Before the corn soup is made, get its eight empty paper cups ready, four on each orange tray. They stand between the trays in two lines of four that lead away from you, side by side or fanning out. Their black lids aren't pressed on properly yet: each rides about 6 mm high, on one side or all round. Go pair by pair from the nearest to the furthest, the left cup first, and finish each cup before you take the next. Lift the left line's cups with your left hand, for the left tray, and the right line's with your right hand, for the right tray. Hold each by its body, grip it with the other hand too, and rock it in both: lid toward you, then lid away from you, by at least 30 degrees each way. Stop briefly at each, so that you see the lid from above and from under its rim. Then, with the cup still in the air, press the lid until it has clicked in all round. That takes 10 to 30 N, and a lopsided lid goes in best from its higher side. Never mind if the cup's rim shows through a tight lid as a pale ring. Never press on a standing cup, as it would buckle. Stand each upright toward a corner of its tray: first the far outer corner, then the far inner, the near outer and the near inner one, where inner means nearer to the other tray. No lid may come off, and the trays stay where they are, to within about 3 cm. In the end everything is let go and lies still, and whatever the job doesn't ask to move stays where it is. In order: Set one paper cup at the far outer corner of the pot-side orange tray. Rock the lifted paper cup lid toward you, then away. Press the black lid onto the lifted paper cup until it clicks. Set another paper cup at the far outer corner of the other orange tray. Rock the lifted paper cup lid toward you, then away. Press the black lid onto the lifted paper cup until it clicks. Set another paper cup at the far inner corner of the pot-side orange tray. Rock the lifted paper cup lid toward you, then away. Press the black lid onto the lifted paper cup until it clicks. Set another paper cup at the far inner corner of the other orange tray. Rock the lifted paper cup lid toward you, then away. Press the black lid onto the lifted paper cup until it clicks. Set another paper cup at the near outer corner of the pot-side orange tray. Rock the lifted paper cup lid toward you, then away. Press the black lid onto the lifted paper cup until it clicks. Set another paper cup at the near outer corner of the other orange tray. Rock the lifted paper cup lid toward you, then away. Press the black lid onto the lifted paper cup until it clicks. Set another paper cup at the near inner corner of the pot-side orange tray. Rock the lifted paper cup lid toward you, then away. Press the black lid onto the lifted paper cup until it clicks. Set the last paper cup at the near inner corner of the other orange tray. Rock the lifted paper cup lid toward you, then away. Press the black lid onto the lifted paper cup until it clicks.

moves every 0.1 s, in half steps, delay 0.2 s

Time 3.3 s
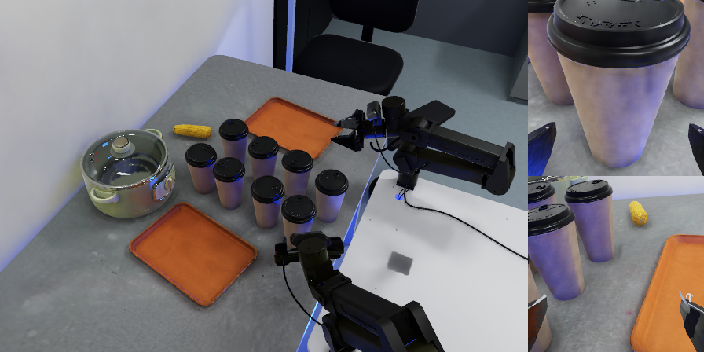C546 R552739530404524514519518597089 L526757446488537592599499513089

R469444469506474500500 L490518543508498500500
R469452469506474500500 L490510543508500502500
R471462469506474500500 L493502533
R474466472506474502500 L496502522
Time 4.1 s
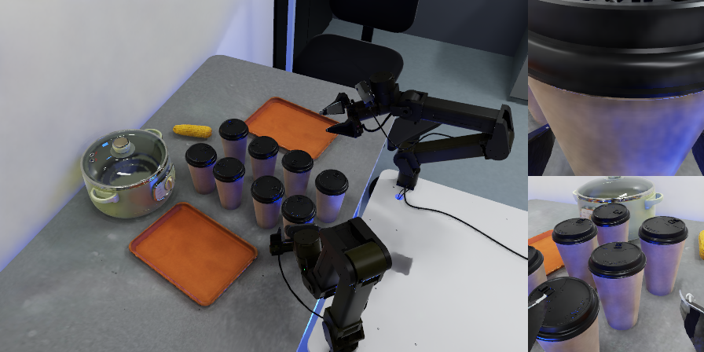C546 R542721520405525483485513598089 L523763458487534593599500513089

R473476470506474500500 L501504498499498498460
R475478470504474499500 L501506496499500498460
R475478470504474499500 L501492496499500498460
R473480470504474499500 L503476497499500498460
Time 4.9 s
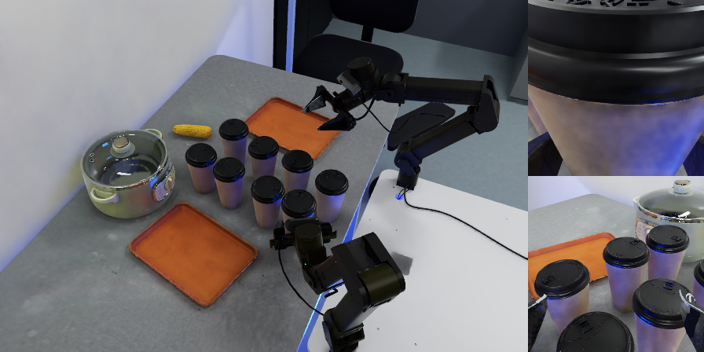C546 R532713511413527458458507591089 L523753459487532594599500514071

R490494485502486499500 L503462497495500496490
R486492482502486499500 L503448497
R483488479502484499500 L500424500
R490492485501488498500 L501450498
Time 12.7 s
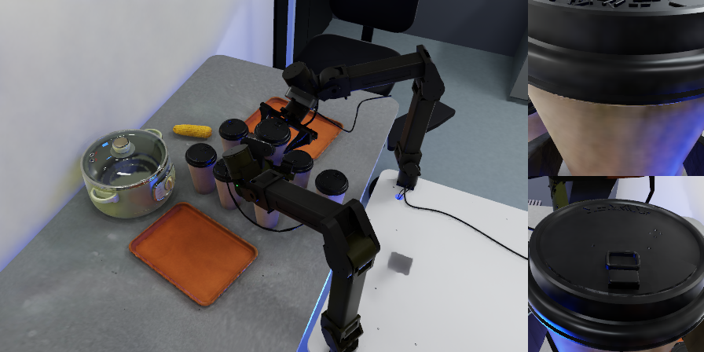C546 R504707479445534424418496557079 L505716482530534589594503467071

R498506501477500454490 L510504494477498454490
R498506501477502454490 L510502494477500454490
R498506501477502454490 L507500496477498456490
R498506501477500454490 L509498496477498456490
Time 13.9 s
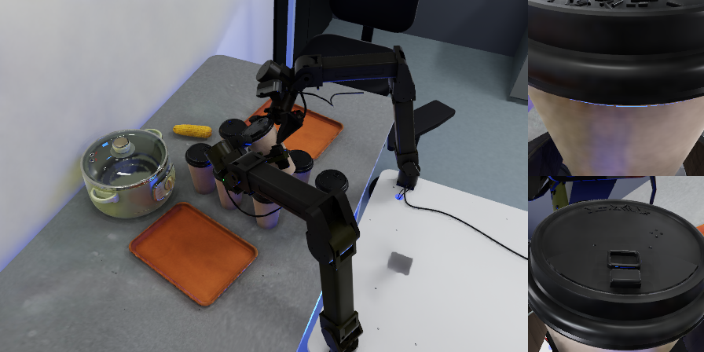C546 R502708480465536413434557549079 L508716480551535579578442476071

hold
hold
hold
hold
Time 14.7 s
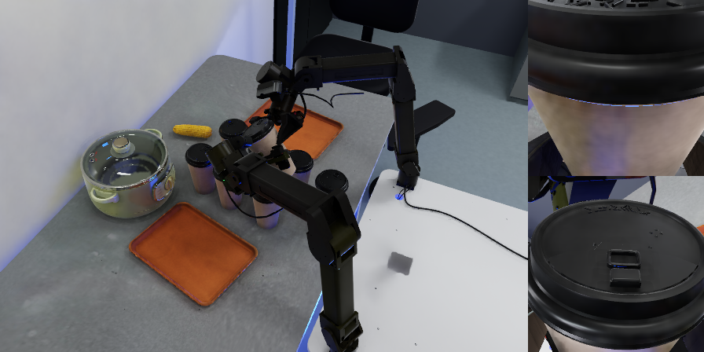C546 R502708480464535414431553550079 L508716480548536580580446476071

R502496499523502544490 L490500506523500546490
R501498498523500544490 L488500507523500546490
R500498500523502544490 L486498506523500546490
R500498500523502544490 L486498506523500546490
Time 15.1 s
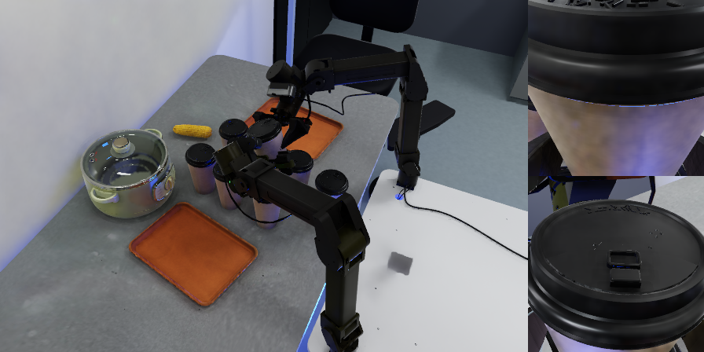C546 R504708479456536418422531555079 L508717480541537584590468470071

R500496500520502534490 L490496506519500536490
R500496500514502525490 L492494506514500526490
R499498502509502513514 L493496504508500515490
R499498502505500505510 L495496503504500507490
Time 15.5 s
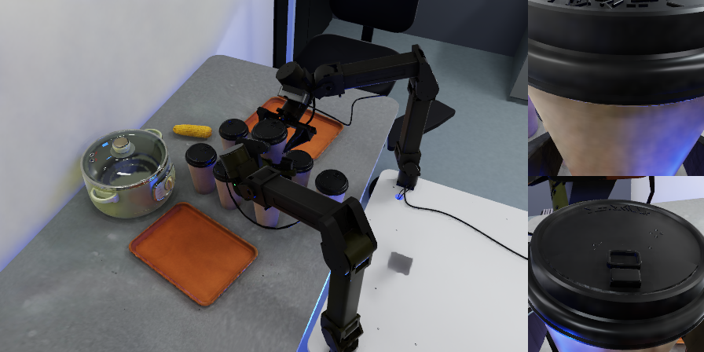C546 R504708479448534422418504557079 L506717481532535588595494468071

R498500499501500502509 L498496501
R500496500 L507498498
R499494502 L507498498
R499494502 L507498498
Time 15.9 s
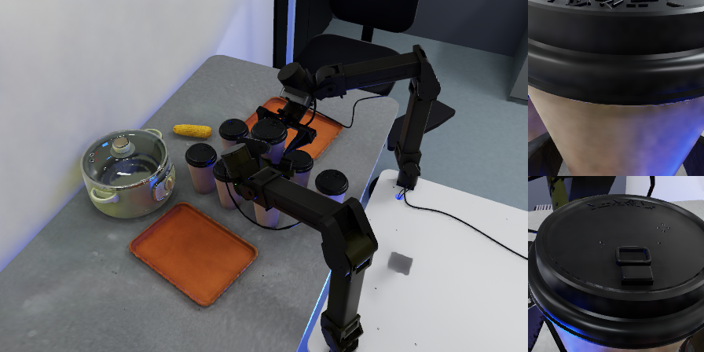C546 R504708479447535423418503558087 L505717482529535589595498470071

R499494502 L507498498
R515484521 L504500499
R530476541
R541470555
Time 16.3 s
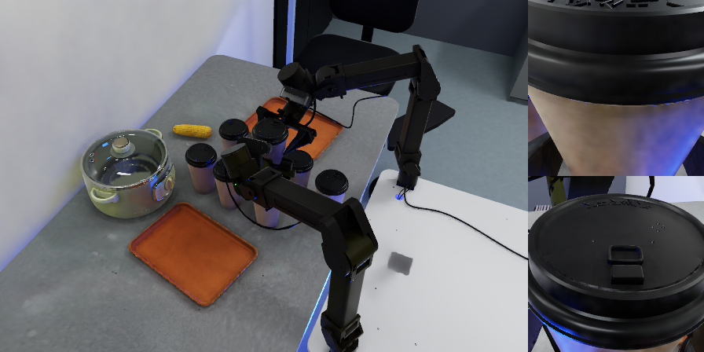C546 R504708479447534423418502558087 L505717482530534589595498468071

R542470553
R534456536
R525442523
R512432503502498494500
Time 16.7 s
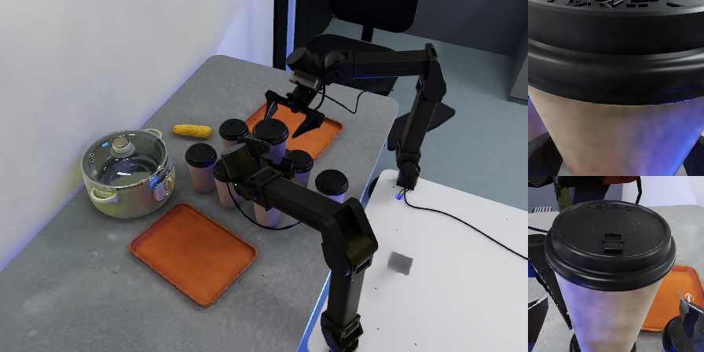C546 R510701489445534423419501558087 L506717482531534589595498468071

R501434490503498488500
R482462468503500488500
R469488454503502490500
R459504445500502492460
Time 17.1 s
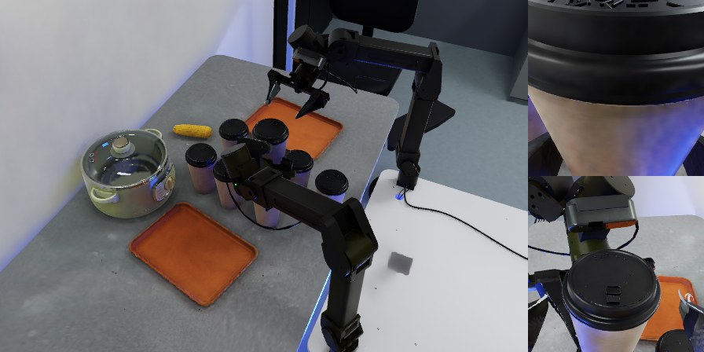C546 R511686488447535423418500557087 L506717482531534589595498468071

R455504444499504496460
R458508449501504498470
R460510456501504498489
R472516474
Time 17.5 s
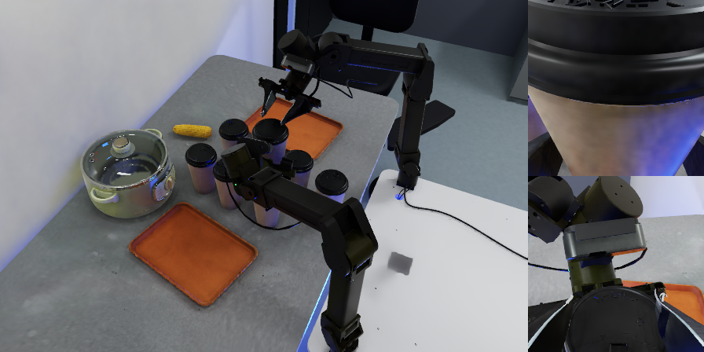C546 R505687478449537422417503556051 L506717482531534589595498468071

R483522487
R490528497
R494532500
R498520501
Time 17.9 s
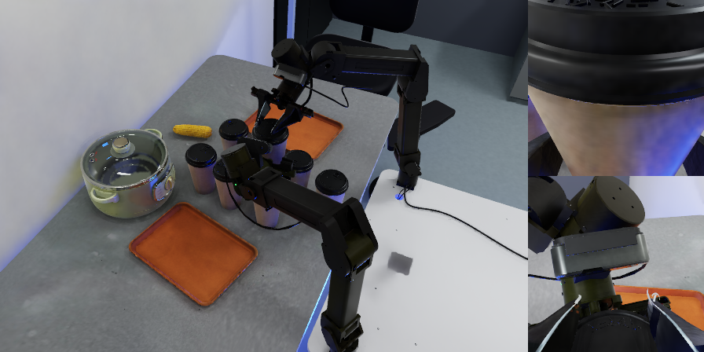C546 R500691473448537423418503557044 L506717482531534589595498468071

R498518501
R498524501 L498496499
R498528501 L500496500
R499532502502502494500 L500494500
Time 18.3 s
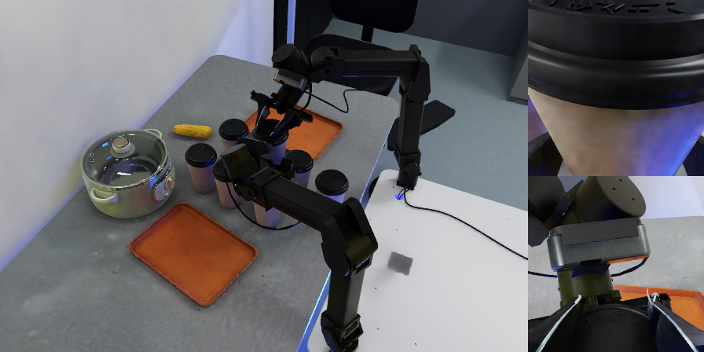C546 R500692473447536423418502557044 L506717482531535588595497468071

R499534502502502492500 L499492502
R499532502502502492500 L501488502
R499530502503502490500 L501482502
R499526502503502490500 L502482501
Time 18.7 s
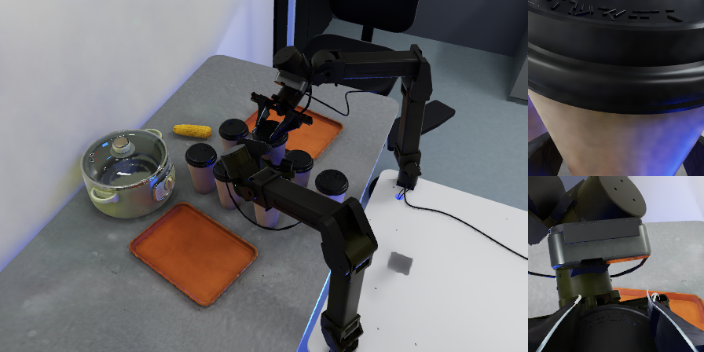C546 R500693473447534423418500557044 L505718481531536588595497469071

R501528502501502488500 L499484502
R501530502501502488500 L501486502
R501530502503502488500 L501486502
R501528502503504488500 L499484502505502504490
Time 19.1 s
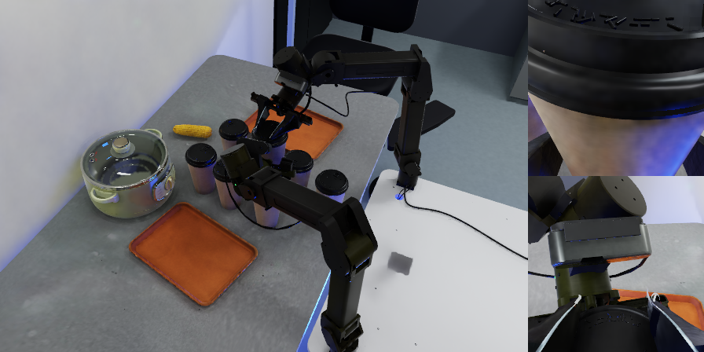C546 R500693473446533422417499556044 L505718481531536588595496469071

R501524502503502490500 L499484502505502504490
R499522502503502490500 L499482502505502504490
R499522502503502490500 L499482502505502504490
R502524501503502490500 L499486502505502504490
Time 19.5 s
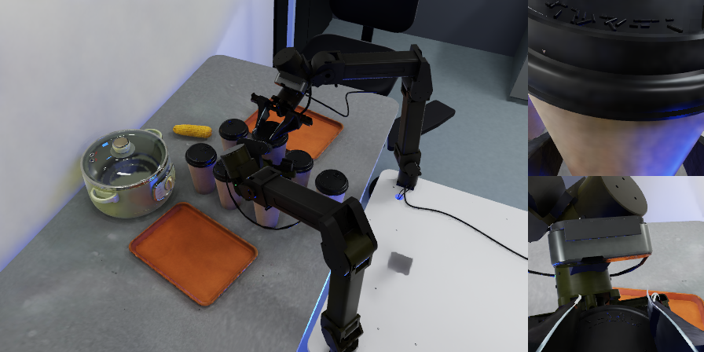C546 R500693473447533422417500556044 L506718481531537588595496469071

R502526501503502490500 L501490502
R501526502503502490500 L501490502
R499526502503502490500 L502490501
R500526500503502490500 L502492501
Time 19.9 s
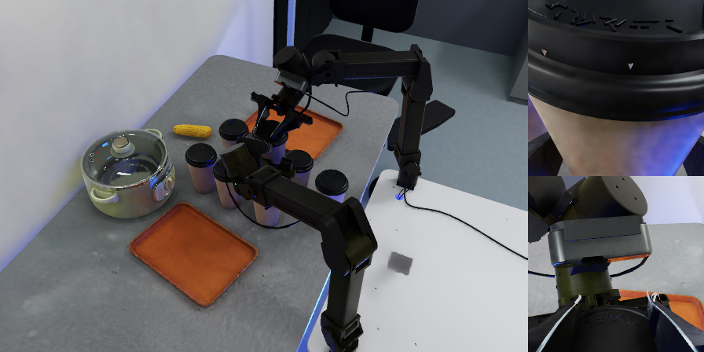C546 R500693473446533422418499557044 L505717481531536588595497468071

R499528502503502490500 L502496499
R499528502505502491500 L504496499
R499526502505502491500 L504496499
R499528502505502491500 L502496499
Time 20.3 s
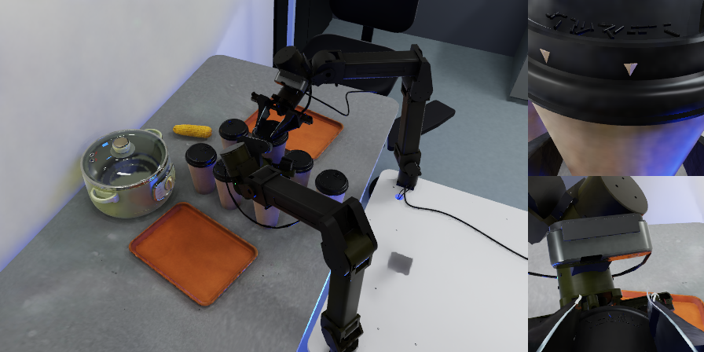C546 R500693473447533422418500557044 L505717482530536588595499468071

R499530502505502491500
R499528502505502491500
R499528502505502491500
R499500502505502491500 L502502499
R499470502505502491500 L502506501
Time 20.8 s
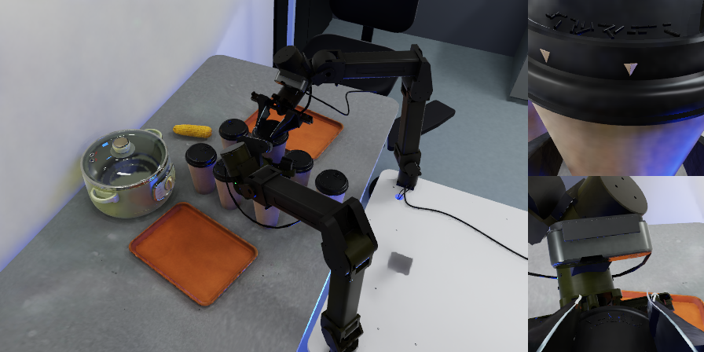C546 R500692473447533422418501557044 L505717482531536588595498468071

R499448504504502495500 L500512500
R498456506 L496526499
R501446511 L492540498489494501490
R504428516 L488550499485492500490
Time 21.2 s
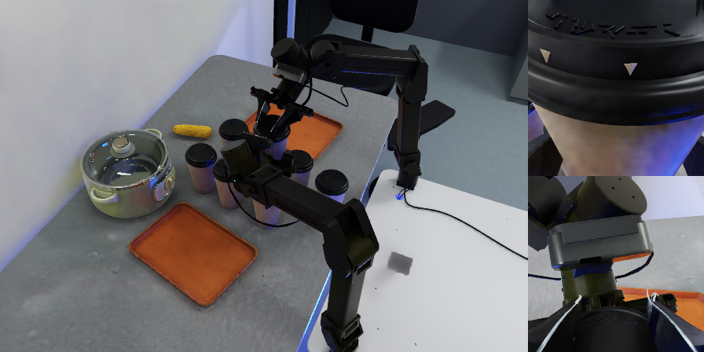C546 R501687473449537423418504556044 L507711482534529589594499465071

R506430514500500506500 L486556498482490499490
R519458522498500508540 L458562487480484499490
R526484532498500506540 L432562475480476499490
R535486541497502510531 L417552469482474499490
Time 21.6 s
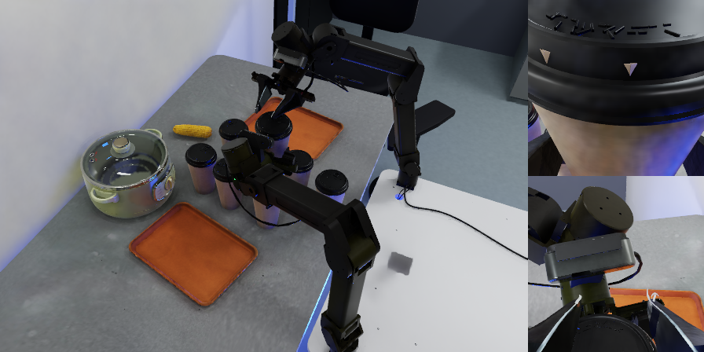C546 R501680475448540424419506558051 L507710482535527590593501463071

R539482538498500514511 L422544468484476500490
R539488531498500516500 L422544468486478498490
R538492527498500516500 L424542469486478498490
R540498521498500516500 L424542469486478498490
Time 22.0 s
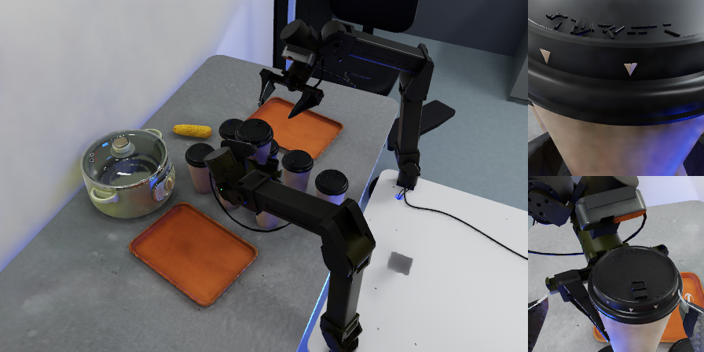C546 R508683483447541426421508561087 L494711477525529592597500474071

R541500517498498516500 L424542469486480498490
R538504512498498516500 L426544467486480496490
R537508508498500516500 L426544467486478496490
R536510504500500516500 L426542467486478496490
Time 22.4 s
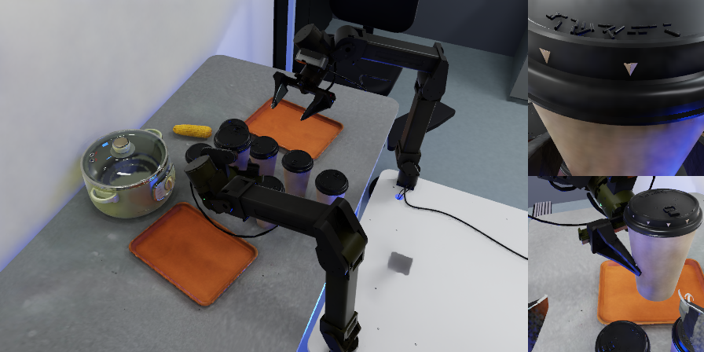C546 R516689487446541427422508562087 L481711471516529594599501483071

R535508501499500518500 L424540467486478496490
R533510501500500516500 L424542467485478494490
R532510503500500516500 L424544467485478494490
R532512503500502516500 L425544465487480494490
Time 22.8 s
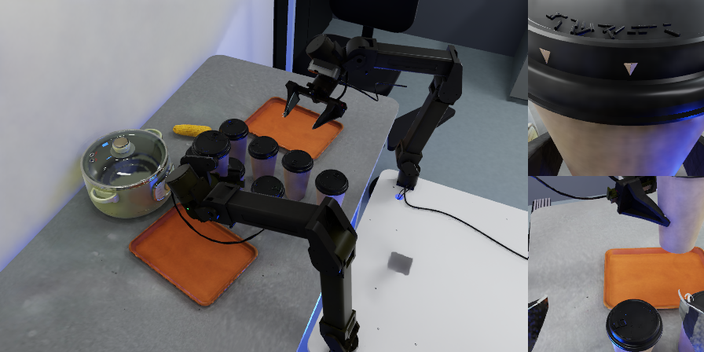C546 R523697488444540427423508563087 L468711466506529596600501493071

R532512503500502516500 L425544465487480494490
R532510503500502516500 L425546465488478492490
R530512504500502516500 L424548467488478492490
R531512502500502515500 L424552467488478492490
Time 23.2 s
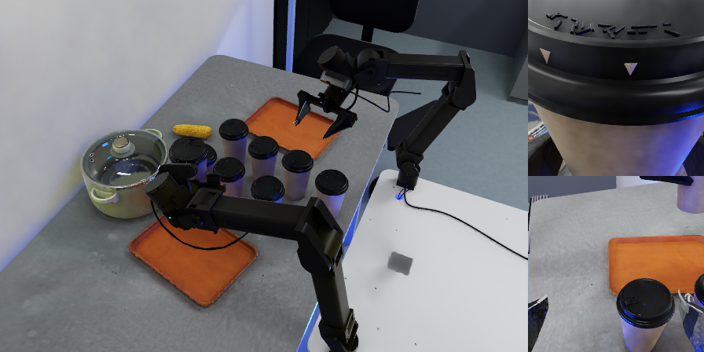C546 R531705489443540429424507565087 L455711460498529596600501502071

R531512502498502514500 L422554466488476492490
R532512503498502514500 L422560468488476492490
R532512503500502515500 L421566470488476492490
R533510501500500516500 L424578473488476492490
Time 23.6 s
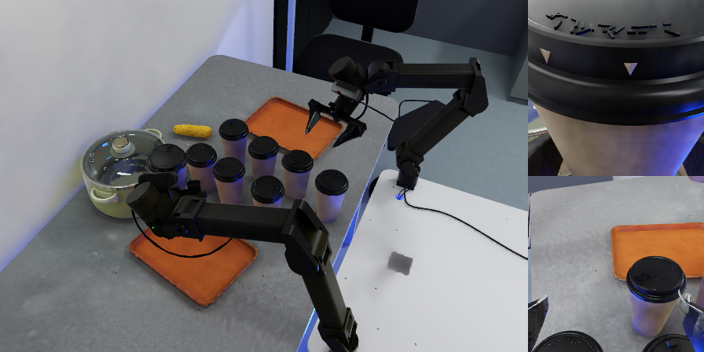C546 R538713490441540430426506567087 L443712455490529595599500511071

R531512502500500516500 L428584474488474492490
R533512501498500514500 L437596481488474492490
R533510501500500515500 L444604485488474492490
R533512501500500515500 L459614491488474491490
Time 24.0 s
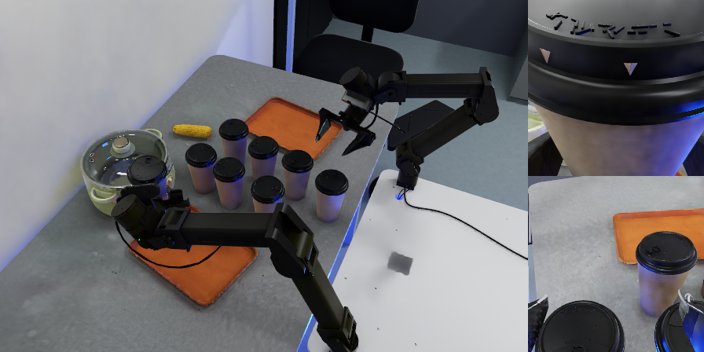C546 R546721491438539432428507569087 L431719451480529594598500521071

R533514501500500515500 L468618495488474491490
R531516500500500515500 L475618499489474493490
R529518500500500515500 L481618501489474493490
R527520501500500515500 L482616499489474493490
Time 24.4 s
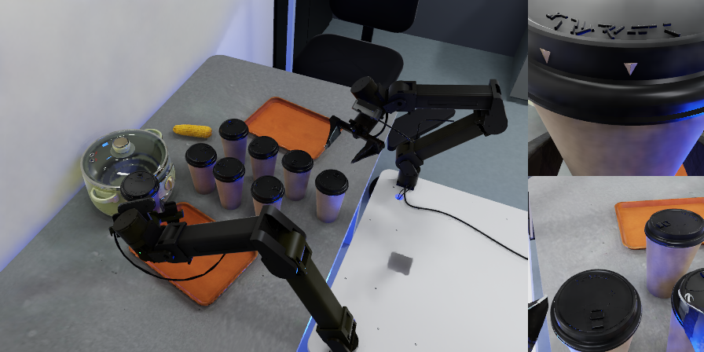C546 R553729491436539433430506571087 L426733451471529591595499530071

R523522500500500515500 L482614499489474493490
R519524499500498515500 L483616495489472493490
R515522498502498515500 L485614494488474492490
R507504498502498515500 L488590491488478492490
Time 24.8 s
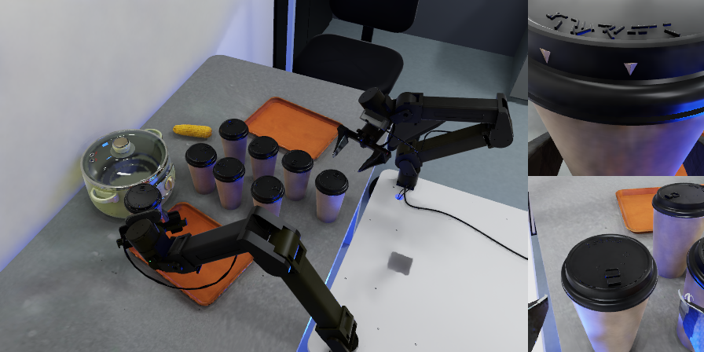C546 R558737492435538434431506572087 L425745453465529589593498537071

R502502499502498515500 L489570487489482495490
R500506500502500515500 L492560485489486495490
R500508500502500515500 L494562486488488492490
R496494501502498515500 L496560484488488491490
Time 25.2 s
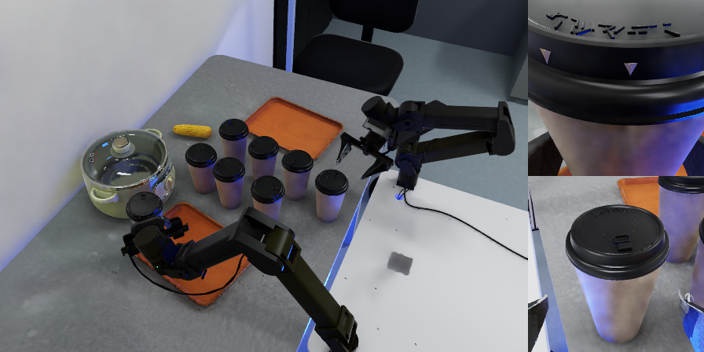C546 R561744492434538435432506573087 L424752454460529587590499543071

R491490502502498515500 L496556484488488491490
R492490500502498515500 L496554484488488492490
R494492498502498515500 L496556484488488492490
R494490500502498515500 L496556484488488492490
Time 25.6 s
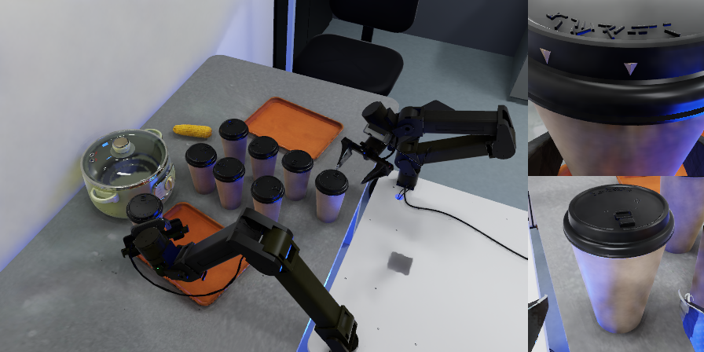C546 R561748492434538435432506573087 L424753454459529587590499543071

R492492500502500515500 L496556484488488491490
R492492500502500515500 L496556484488488491490
R491488502502500515500 L496554484488488491490
R491482502503500513500 L498554485488488491490
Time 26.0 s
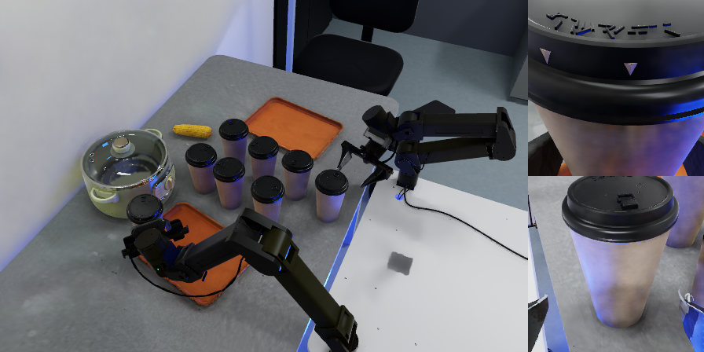C546 R561751491433537436432506573087 L424754454459528587590499543071

R491478502503498513500 L498552485488488492490
R491476502503498513500 L496552484488490492490
R491476502503498513500 L495540488489492493490
R492474500502498515500 L498522493493496496490
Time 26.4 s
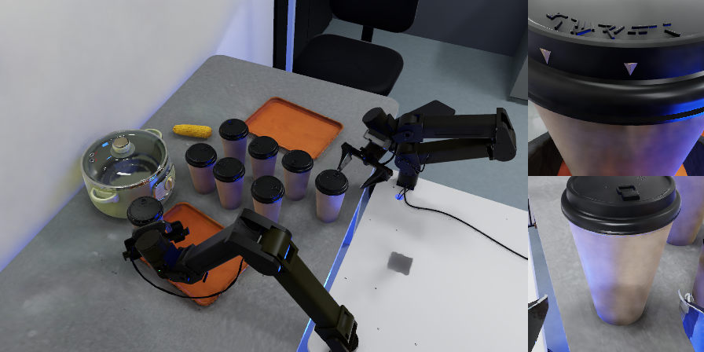C546 R561752492433537436433506574087 L424757454458531586590498544071

R494480498501498511500 L499510496
R496488499500498506500 L499504498
R498494499
hold
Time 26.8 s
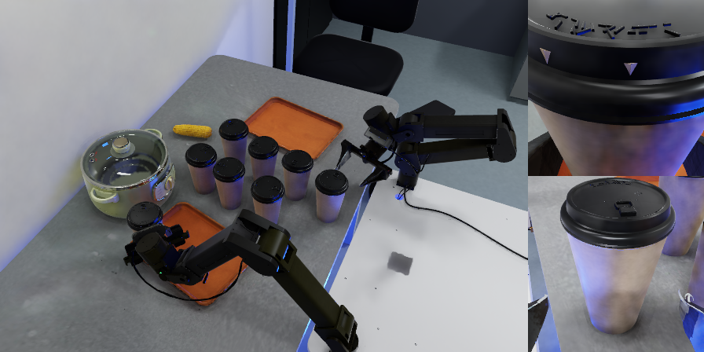C546 R560750492432535436432502573087 L424760452457535583588498547071

hold
hold
R487514488 L500500500500500500518
R473530476 L500500500500498500518
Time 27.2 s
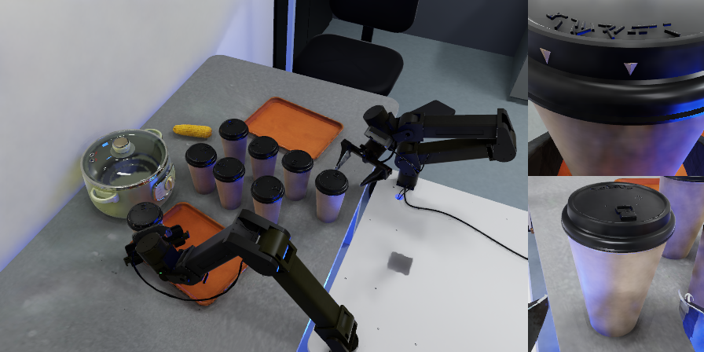C546 R560749492432534435432501573087 L424761452457535583588498547071

R459540474 L500500500500500500516
R454536479502508501500
R454528479501508504500 L515490477
R454526477501508504500 L527480454
